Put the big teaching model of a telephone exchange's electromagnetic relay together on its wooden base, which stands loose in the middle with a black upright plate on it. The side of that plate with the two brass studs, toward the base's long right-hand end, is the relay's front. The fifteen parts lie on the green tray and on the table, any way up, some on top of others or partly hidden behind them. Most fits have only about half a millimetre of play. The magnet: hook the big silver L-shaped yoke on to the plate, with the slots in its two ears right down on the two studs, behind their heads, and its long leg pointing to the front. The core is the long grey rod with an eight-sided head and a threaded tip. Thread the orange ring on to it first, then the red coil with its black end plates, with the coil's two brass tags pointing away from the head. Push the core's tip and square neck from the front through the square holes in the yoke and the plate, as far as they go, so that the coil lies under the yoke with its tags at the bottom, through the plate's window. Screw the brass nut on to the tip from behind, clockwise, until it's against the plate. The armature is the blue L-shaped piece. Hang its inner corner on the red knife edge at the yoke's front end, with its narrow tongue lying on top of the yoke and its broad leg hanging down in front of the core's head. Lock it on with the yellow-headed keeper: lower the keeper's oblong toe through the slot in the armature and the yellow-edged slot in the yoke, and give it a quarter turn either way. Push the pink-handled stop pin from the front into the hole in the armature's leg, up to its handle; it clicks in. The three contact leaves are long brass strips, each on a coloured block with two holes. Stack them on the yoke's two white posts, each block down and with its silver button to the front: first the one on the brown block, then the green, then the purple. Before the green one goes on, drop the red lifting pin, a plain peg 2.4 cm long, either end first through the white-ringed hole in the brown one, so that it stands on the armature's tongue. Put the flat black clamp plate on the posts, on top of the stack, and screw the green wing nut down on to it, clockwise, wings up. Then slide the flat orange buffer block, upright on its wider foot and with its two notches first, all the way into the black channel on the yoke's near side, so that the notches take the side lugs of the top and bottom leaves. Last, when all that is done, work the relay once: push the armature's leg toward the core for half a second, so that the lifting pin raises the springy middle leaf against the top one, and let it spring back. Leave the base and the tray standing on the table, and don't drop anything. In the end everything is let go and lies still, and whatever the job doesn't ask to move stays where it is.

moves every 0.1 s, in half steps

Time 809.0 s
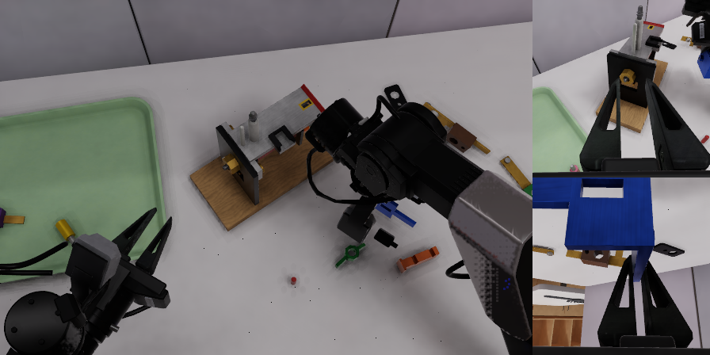C569 R553707337528587540419499558006 L474671304549511586587500450019

R499462510503510521495 L428460479509494493500
R504462513503514523495 L430460482509494493500
R504470513505514523495 L430460482511494494500
R500480512504514525495 L428460481511492494500
R499484510502514525495 L428460481511492494500
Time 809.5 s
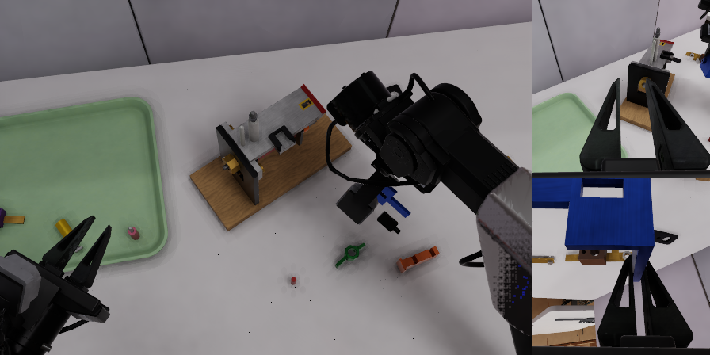C569 R553701339515591539427484566006 L459663300549502587587499451019

R500482512504516529495 L453474489507494497500
R500480516503518533495 L476488498504494501500
R502476516505518535495 L496498501
R502476514505520535495 L498498502
R502476514505520535495
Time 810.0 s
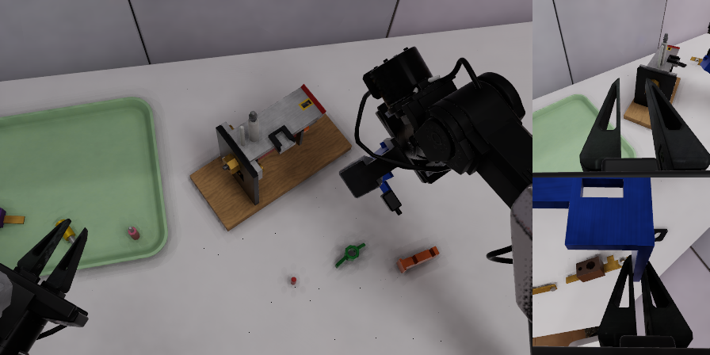C569 R553697343494592540446464576006 L455661299547500588588499453019

R502476514503518535495
R502478514503520535495
R500478514505520535495
R498478512505520535495
R498478512503520535495
